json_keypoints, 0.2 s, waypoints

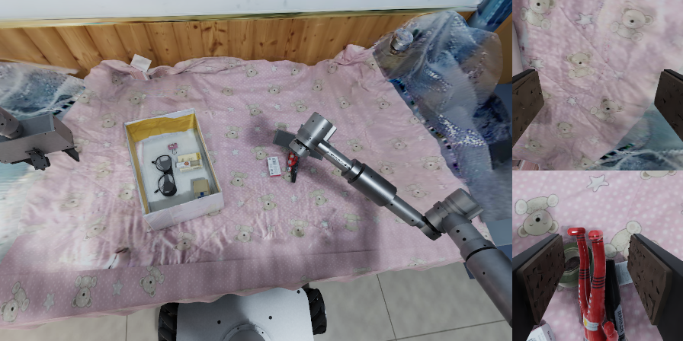R 610 -206 71, 54 -24 -81, -41 -91 0, 42. L 506 473 197, 8 4 -100, -27 96 1, 75. Camera 153 27 872, 40 -9 -91, -7 -100 6
{"right": {"points": [546.0, -176.5, 168.4, 623.2, -177.5, 71.4, 597.7, -234.0, 71.5]}, "left": {"points": [496.4, 469.2, 316.6, 492.9, 519.1, 197.7, 518.1, 427.8, 196.3]}}

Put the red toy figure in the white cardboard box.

{"right": {"points": [545.5, -175.9, 163.4, 618.0, -186.4, 66.3, 601.5, -223.1, 66.2]}, "left": {"points": [495.2, 470.0, 316.5, 493.1, 519.0, 197.2, 518.0, 428.0, 196.7]}}
